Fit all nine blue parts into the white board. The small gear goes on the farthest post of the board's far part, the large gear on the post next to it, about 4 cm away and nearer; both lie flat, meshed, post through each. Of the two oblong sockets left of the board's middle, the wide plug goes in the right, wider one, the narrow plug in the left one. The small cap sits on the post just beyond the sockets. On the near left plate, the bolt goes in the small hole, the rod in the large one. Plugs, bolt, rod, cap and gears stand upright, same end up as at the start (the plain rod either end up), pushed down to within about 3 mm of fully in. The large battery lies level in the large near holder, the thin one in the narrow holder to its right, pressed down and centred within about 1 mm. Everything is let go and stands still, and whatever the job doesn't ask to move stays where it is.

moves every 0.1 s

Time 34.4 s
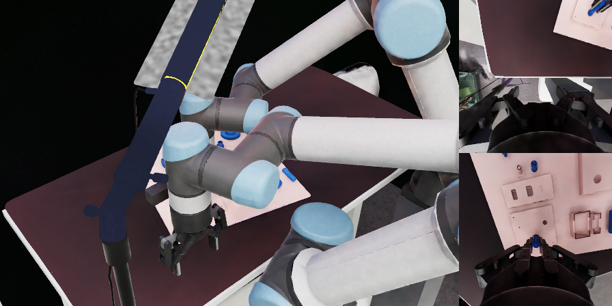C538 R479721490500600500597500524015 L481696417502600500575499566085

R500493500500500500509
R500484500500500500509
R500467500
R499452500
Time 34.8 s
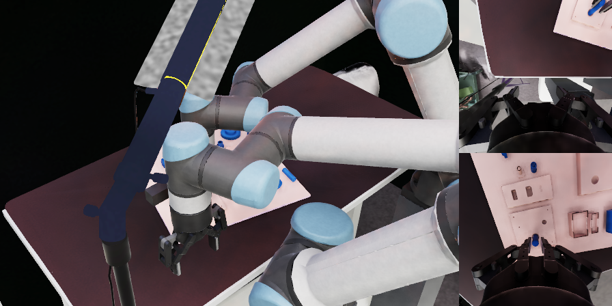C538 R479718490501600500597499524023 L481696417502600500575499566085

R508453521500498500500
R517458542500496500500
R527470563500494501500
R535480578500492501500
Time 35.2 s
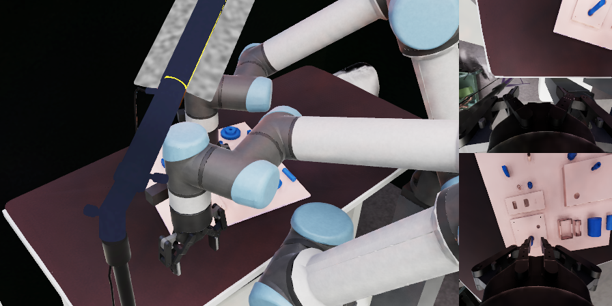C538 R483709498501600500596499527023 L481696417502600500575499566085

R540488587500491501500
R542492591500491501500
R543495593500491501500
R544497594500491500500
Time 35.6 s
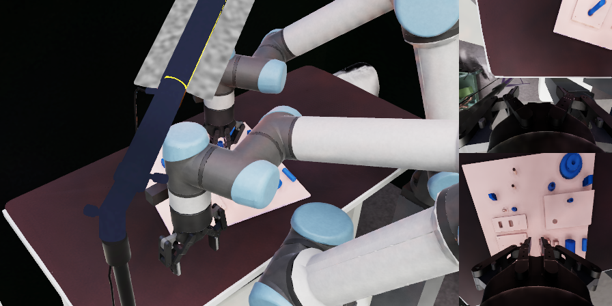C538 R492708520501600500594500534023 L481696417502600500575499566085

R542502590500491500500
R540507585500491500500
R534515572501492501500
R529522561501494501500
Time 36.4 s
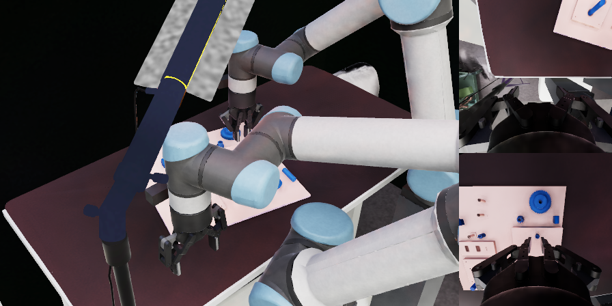C538 R506716549500600500590500544023 L481696417502600500575499566085

R502510505
R501506502
R500503501
hold
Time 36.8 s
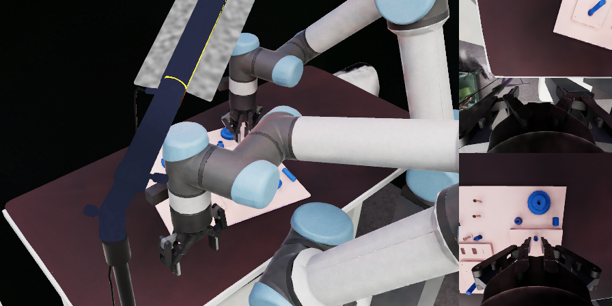C538 R506718550500600500590500544023 L480696417502600500575499566085

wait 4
R501504499
R501509498
R501512498
R501515498
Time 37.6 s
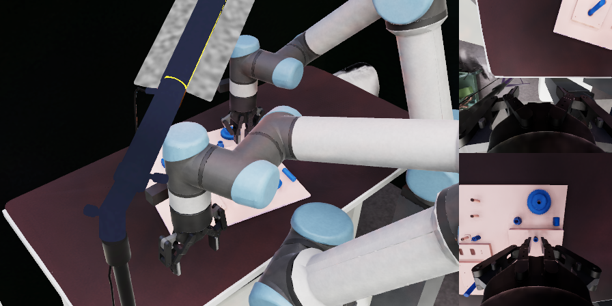C538 R506720549500600500590500544023 L481696417502600500575499566085

R500513499
R499511499
R499507500
R499504500
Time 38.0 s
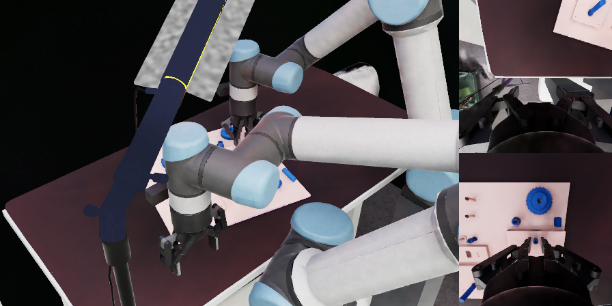C538 R506722549500600500590500544023 L481696417502600500575499566085

R500502499
hold
hold
hold
R499500499501500500477
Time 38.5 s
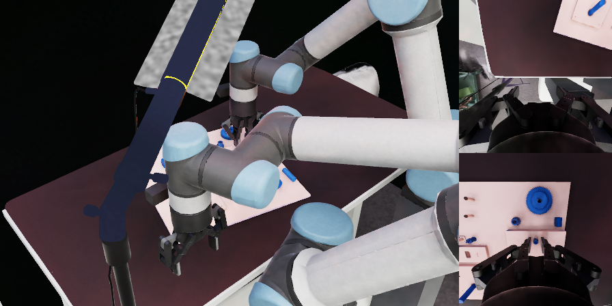C538 R507723549500600500590500544023 L480696417502600500575499566085

R499500499501500500477
R499500500500500500477
hold
R500500500500500499490
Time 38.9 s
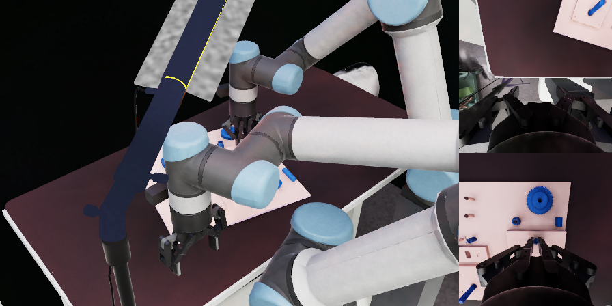C538 R506723549500600500590500544012 L480696417502600500575499566085

R500500500500500499489
R500500500500500499489
hold
hold
hold
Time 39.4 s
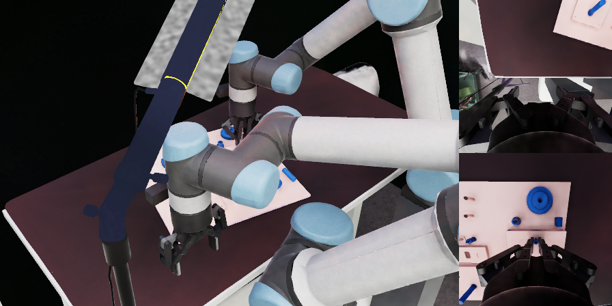C538 R506723549501600500590499544012 L480696417502600500575499566085

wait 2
R500496500
R499493501
R499489501
R499485501
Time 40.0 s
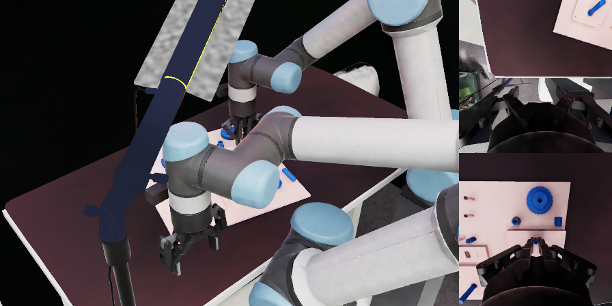C538 R506722549501600500590499544012 L481696417502600500575499566085

R498478498
R497471495
R489470481500498501490
R482471467500496501490
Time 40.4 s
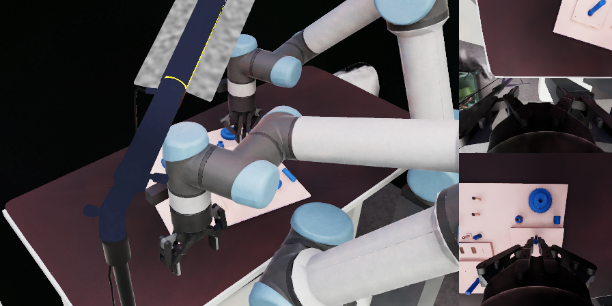C538 R506717547502600500590499544012 L480696417502600500575499566085

R472477447500493502490
R465483432501491502490
R459488420501490502490
R456492413501489501490
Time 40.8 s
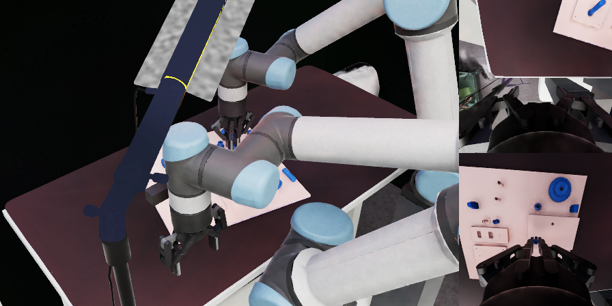C538 R498713533501600500587499550012 L481696417502600500575499566085

R456497413500489501490
R458500415500489500490
R463507424500491500490
R467512433500492500490
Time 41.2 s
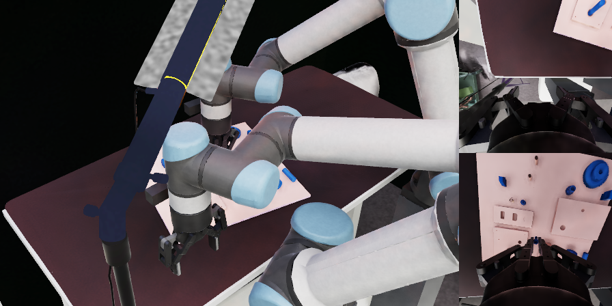C538 R488713513501600500582499558012 L481696417502600500575499566085

R475518449500494501490
R481522463500495501490
R488519477500497501490
R492514487
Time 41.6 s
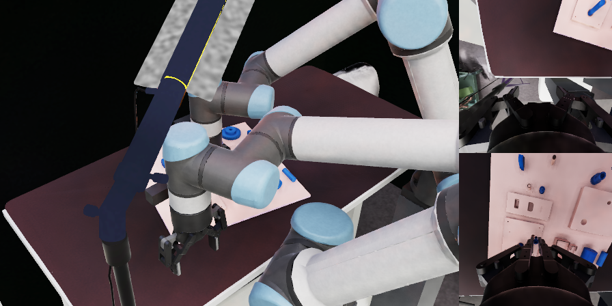C538 R483718502501600500579499561012 L480696417502600500575499566085

R495508494
R496504497
R497501499
R498500500
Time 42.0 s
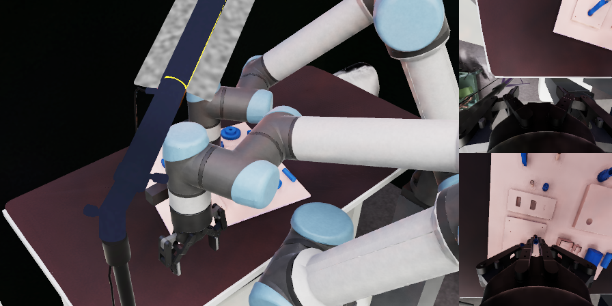C538 R483720501501600500579499562012 L481696417502600500575499566085

R498499500
hold
hold
hold
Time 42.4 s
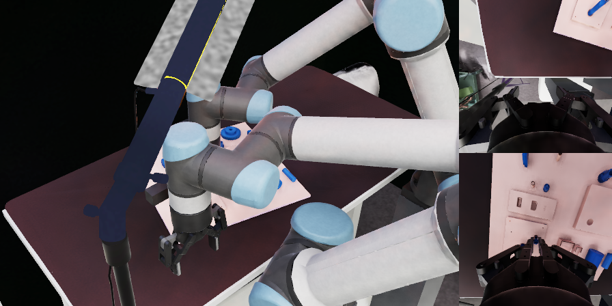C538 R482720501500600500579500561012 L481696417502600500575499566085

hold
R501501500
R501502501
R501502501500502500490
R501503501500505500490
R502504500500508499490
R502505500500510499490
R502505500500511499490
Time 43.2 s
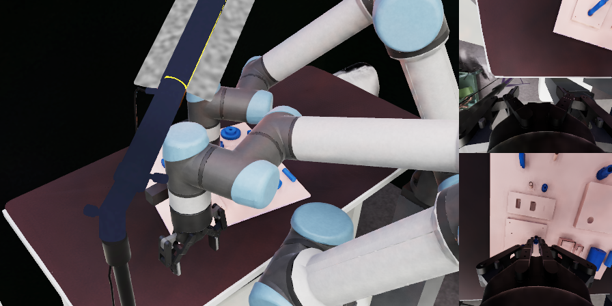C538 R482720501500600500581500558012 L480696417502600500575499566085

R502505500500512499490
R501505501500513500490
R501505501500514500490
R501505501500511500490
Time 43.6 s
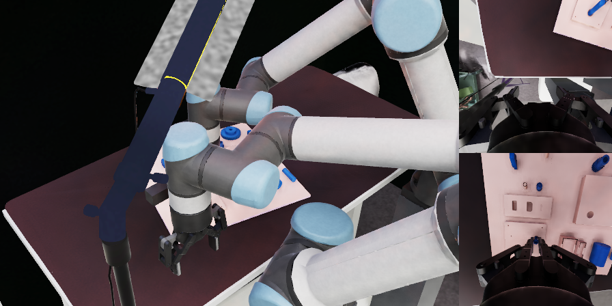C538 R482721501500600500588500548012 L480696417502600500575499566085

R501504500500507499490
R501504500500504499490
R501503500
R501502500
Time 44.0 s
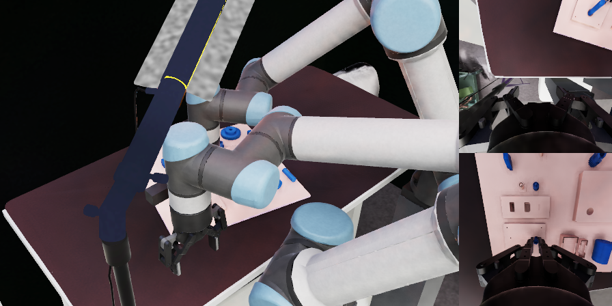C538 R482722501500600500590500544012 L480696417502600500575499566085

R501502500
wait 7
R500500500
R500501500
R500502500
R500503500
R500503500500500500514
